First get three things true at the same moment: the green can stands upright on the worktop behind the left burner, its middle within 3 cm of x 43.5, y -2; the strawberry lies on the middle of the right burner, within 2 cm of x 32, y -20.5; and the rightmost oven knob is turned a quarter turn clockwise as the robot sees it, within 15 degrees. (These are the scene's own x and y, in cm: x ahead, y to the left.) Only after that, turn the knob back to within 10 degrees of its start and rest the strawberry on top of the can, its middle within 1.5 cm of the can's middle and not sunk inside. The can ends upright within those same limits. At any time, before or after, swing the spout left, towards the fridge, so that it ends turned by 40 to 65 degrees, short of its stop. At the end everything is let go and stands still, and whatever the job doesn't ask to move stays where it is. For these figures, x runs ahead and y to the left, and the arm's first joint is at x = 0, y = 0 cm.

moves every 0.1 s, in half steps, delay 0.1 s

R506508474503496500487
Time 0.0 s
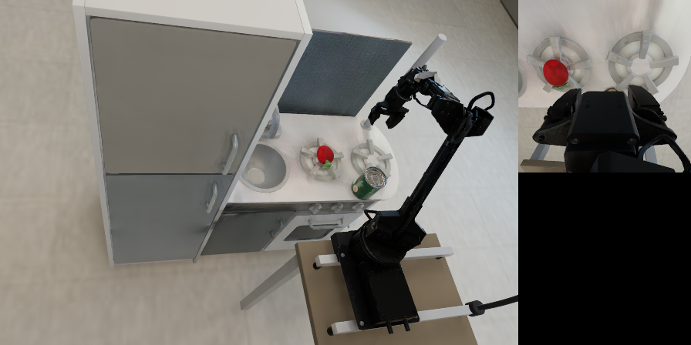C557 R638688411491598484401490493053

R511524452508488499487
R515526432510486498492
R522522430511488499500
R523518433511490499500
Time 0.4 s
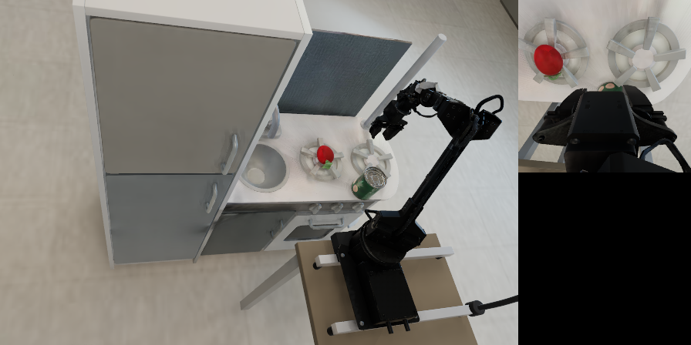C557 R640693400492599488402490483040

R523520433511492499500
R521522429510490498500
R520522433510490498500
R519522430510490501500
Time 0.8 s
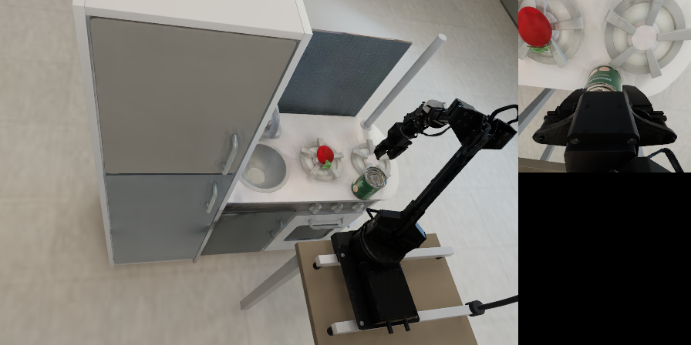C557 R643698386493600496404492472040

R522522427510492501500
R522524427510494498500
R520534433511492499500
R517542439511490499500
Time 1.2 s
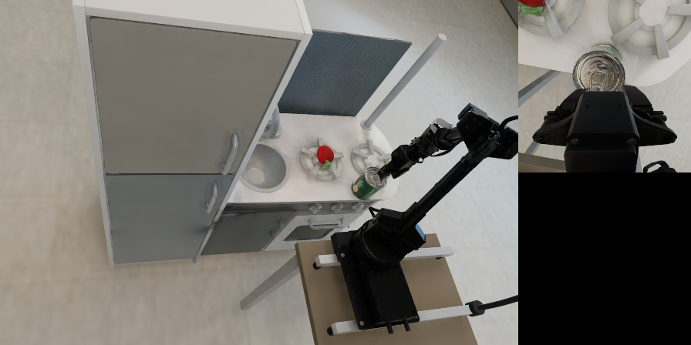C557 R646702375493600503407495464040

R518544442508492499500
R512530461
R504536477499502502500
R498540493503496500500
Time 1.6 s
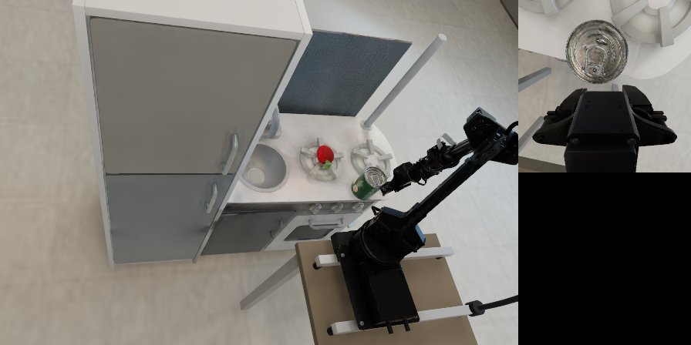C557 R649707370494599511408499460040

R494542492500494500500
R496536492499494502500
R496530492
R498526493500498500500
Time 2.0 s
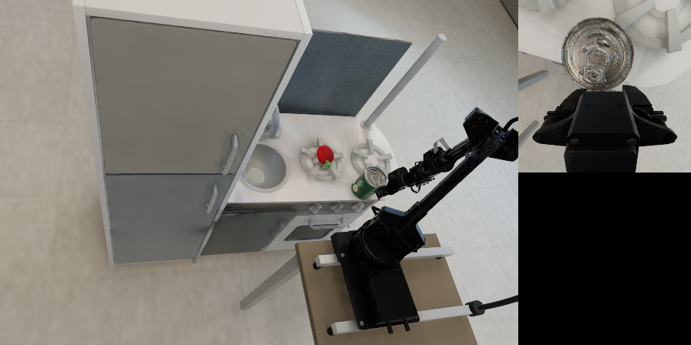C557 R648713370492599512410498457040

R500524494
R500524494500496497500
R500524494
R500520494
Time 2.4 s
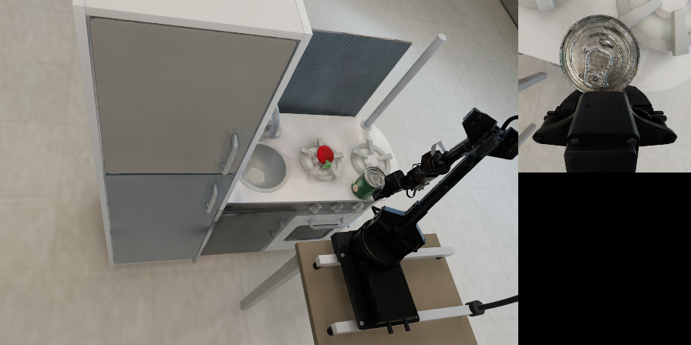C557 R648716370492599514410499456040

R500514494
R503508497
R503506497
R501506496
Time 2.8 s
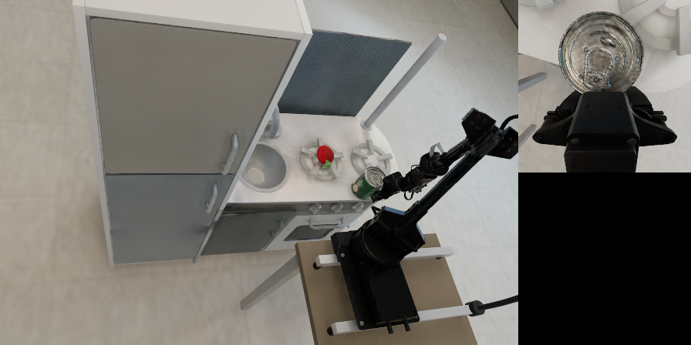C557 R648717370492599514410499456040

R501506496
R500504497
hold
hold
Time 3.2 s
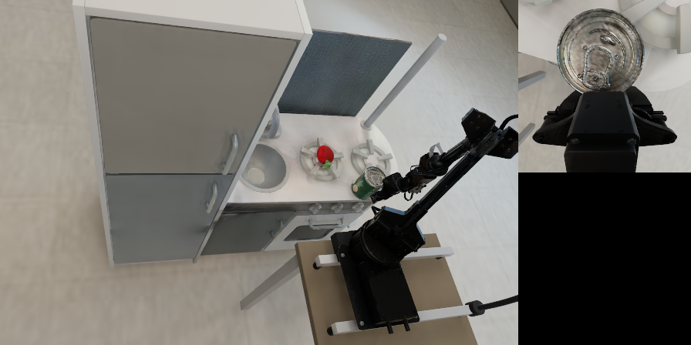C557 R648718370493599513410500456040

hold
R487502518502498501500
R477502533
R475502533503498503500
R472500534506494502500
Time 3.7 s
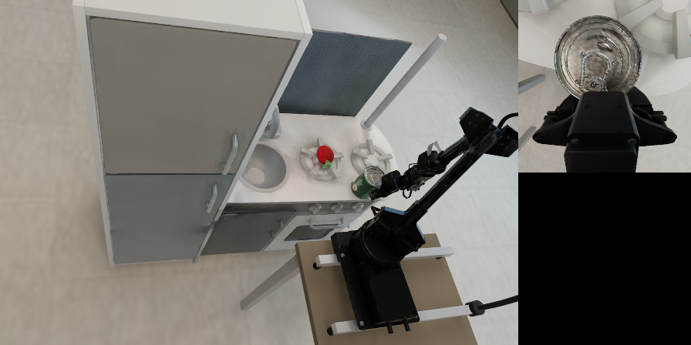C557 R647718373493599514410499456040

R474500531506496502500
R480498530
R483496530506498500500
R486496530507498501500
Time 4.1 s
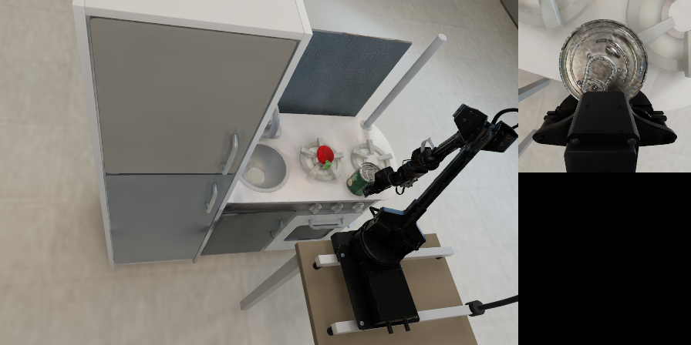C557 R642719375490598514411497455040

R488496529507498501500
R490496528506498500500
R488496529507498498500
R494496526507498498500
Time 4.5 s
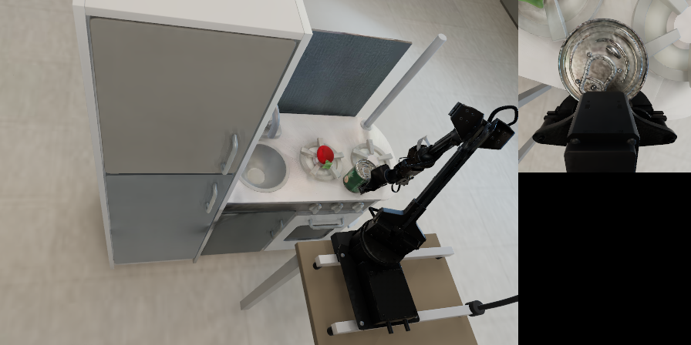C557 R640719377488598516411497455040

R499496520
R503496515
R503494513
R504494514
R503496513
R502496510
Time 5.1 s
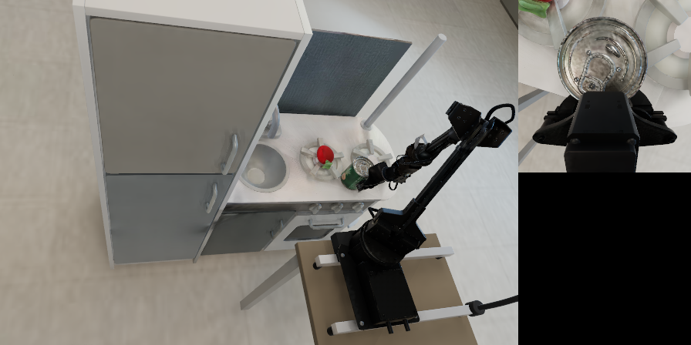C557 R639719379489598517411498454040

R503498505
hold
hold
R497490500488498495513
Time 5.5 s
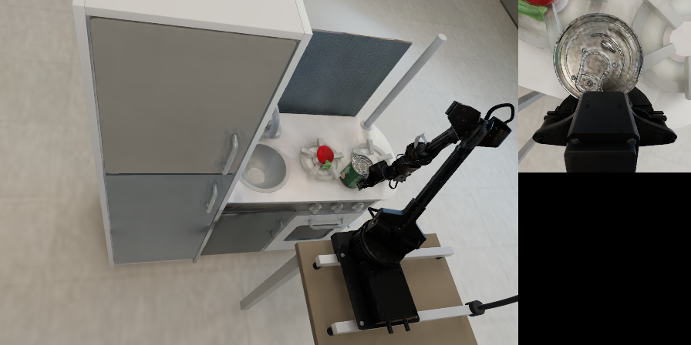C557 R640719380489598518411498454040

R496480499476492488513
R492472501471480481508
R489468501467478480500
R485472506473480482500
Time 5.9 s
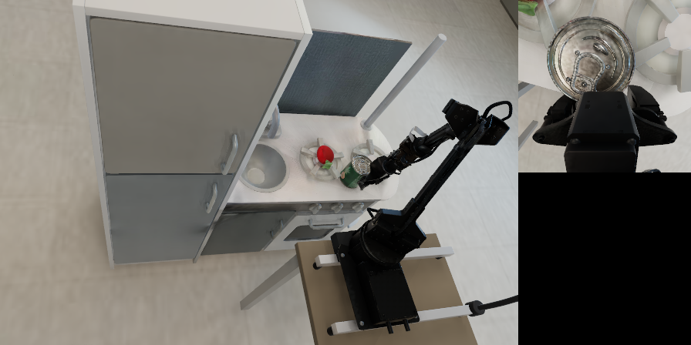C557 R641716379500600499412499452052

R483480511482484487500
R482490509487490494500
R485492511493494496500
R489496507
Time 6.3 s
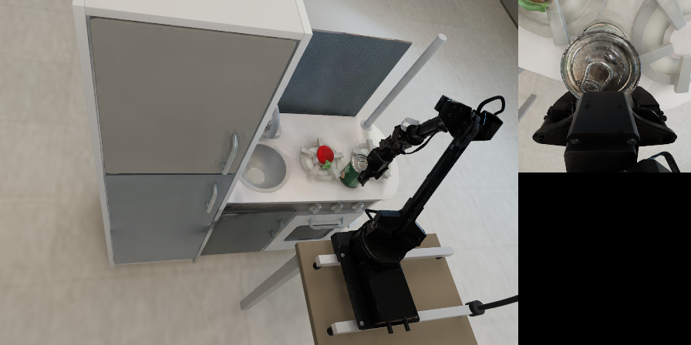C557 R639713381505599489414499448052

R492498501
R497500497
R498500496
R498500496
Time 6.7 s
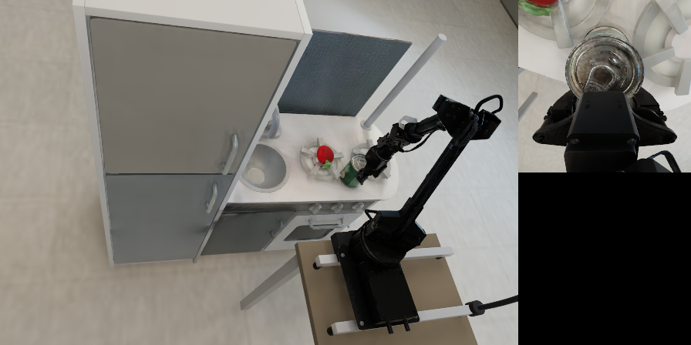C557 R638713381505599489415499448052

R498500496
hold
hold
R498500499500498500495
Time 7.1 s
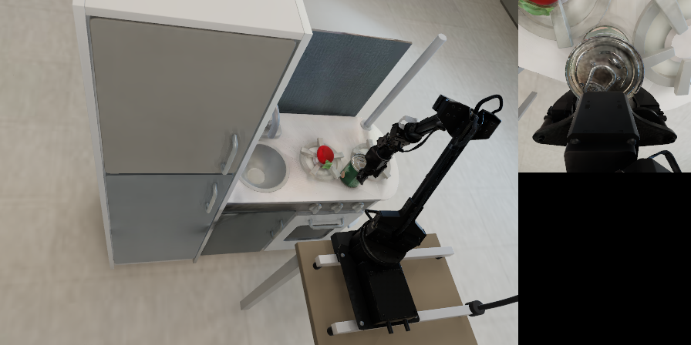C557 R638713381506599489415499447053

R498500499500498500495
R498500499500498500495
R498500499500500500494
R498500499500500500495
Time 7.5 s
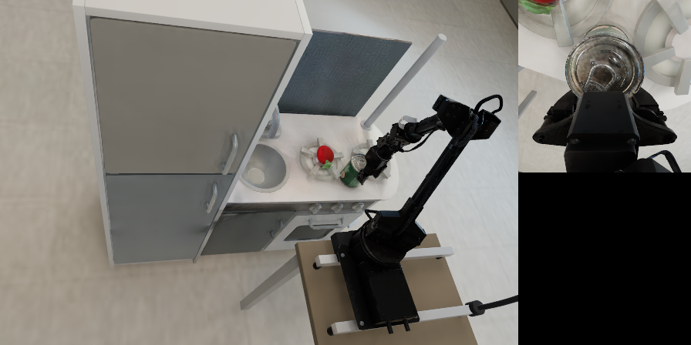C557 R638712381506599488415499447050

R498500499500500500494
R499500502500500500507
R499500502
R498500499
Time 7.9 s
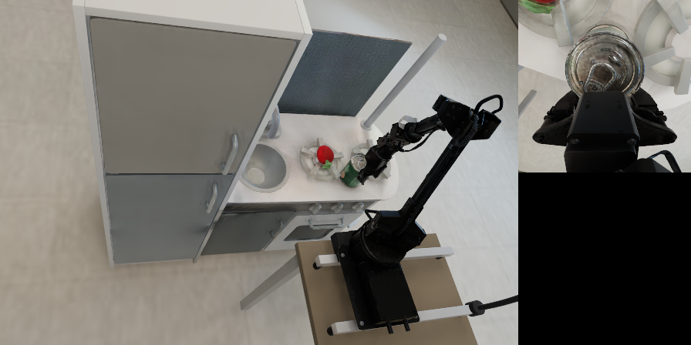C557 R638712381506599488415499447049

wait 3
R500494497
R501488493
R499486492
R502482491500500500507
R502488491
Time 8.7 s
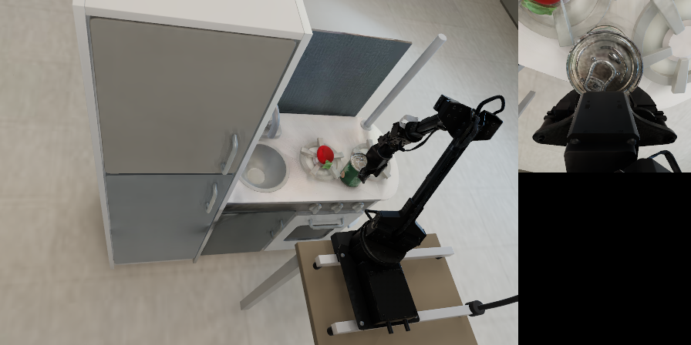C557 R638710382507599490416500446046

R502494494
R504498493
R502498494
R502498494
R504500495
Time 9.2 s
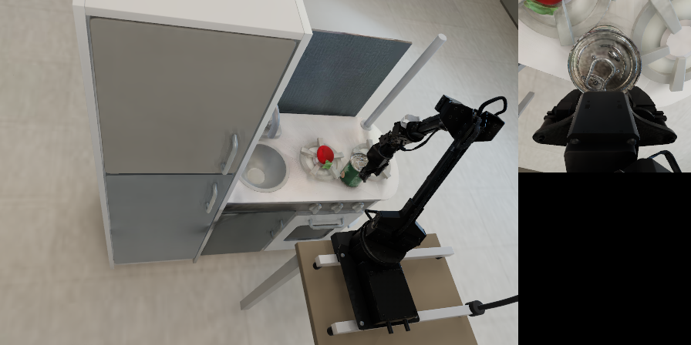C557 R638710382507599491416501446046

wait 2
R513504490503490503504
R528508485506478505500
R530510489505472507500
R528510498503470505500
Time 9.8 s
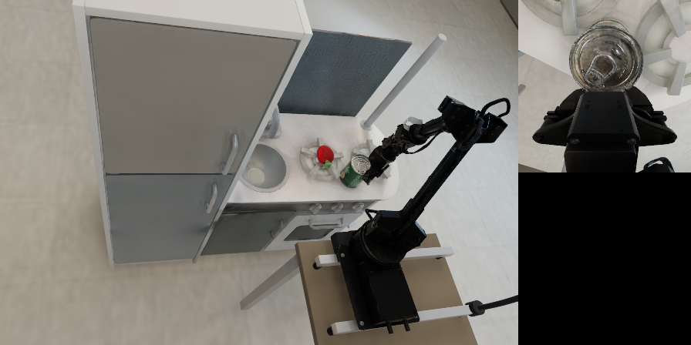C557 R641710380505600493427499432040

R525512505505470507500
R524512509505468507514
R524512512505470504500
R522514514503470505494
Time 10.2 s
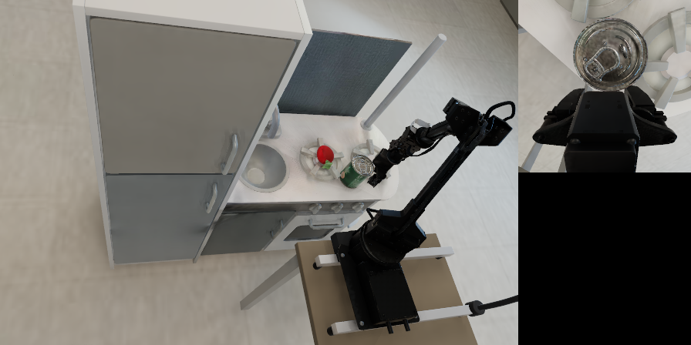C557 R644711382502600498448500414052

R518514515503468505488
R518516513502468507493
R512516513500466506500
R512516513500468506500
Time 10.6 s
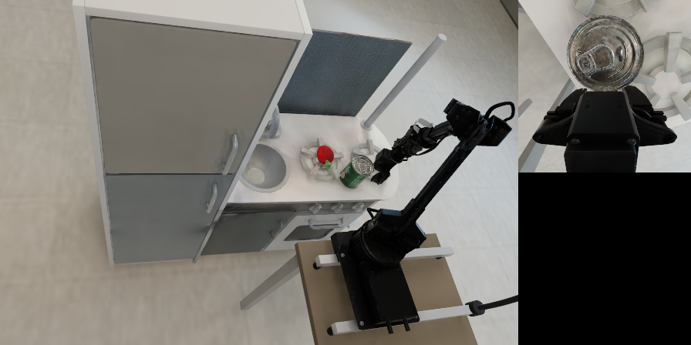C557 R646713386499600502477502403041

R510514516500466506500
R507514516499468507500
R504516517498466506500
R501516517498466506500
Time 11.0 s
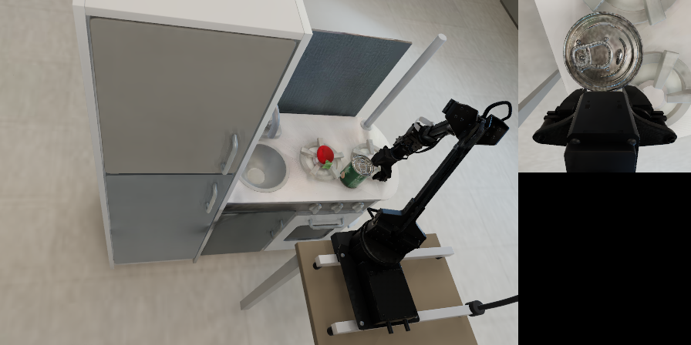C557 R647714389496600502501502400041

R497514519498466506500
R496514520499464507500
R495514519499462507500
R493514518496464507500
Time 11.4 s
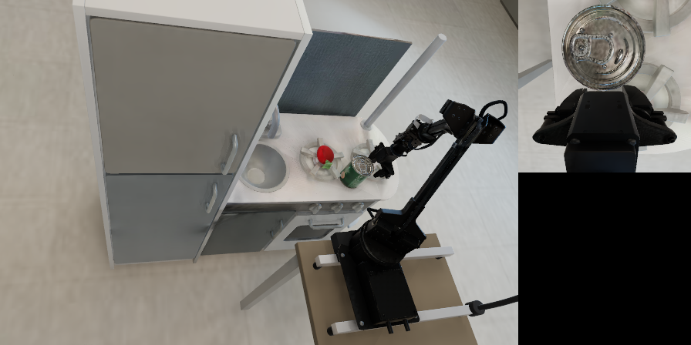C557 R647715392492600500527502404041

R490512518495464506500
R487514518496462505500
R484512516496460505500
R484512513495458506500
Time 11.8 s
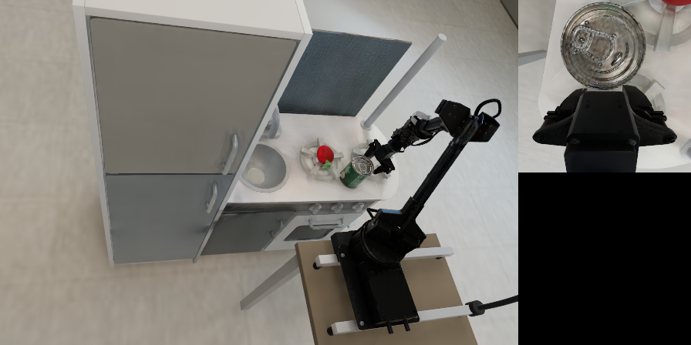C557 R645716396489599495550502413041

R484512513496460505500
R485512511496466502500
R488510508497474500500
R486508507496472502500
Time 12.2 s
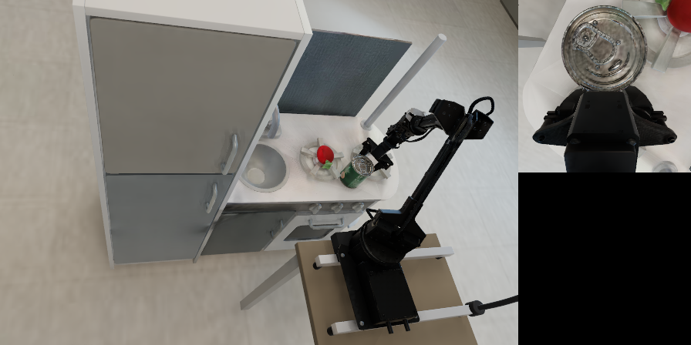C557 R643717398489599492568501427041

R485508508496468502500
R488510508497472503500
R492508504499486502500
R496506502
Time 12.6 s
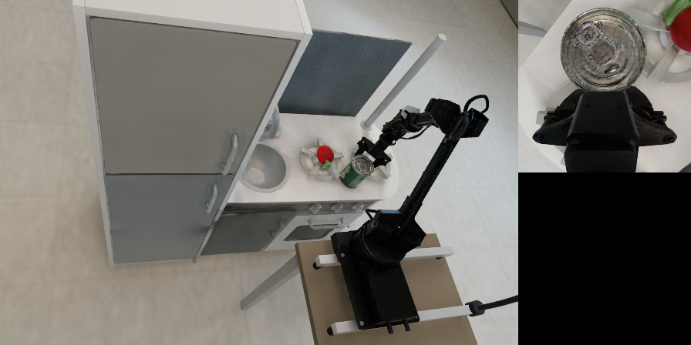C557 R641717399489599489579501439041

R499506502
R497506500
R497506500
R499506502
R499506502
R500504500
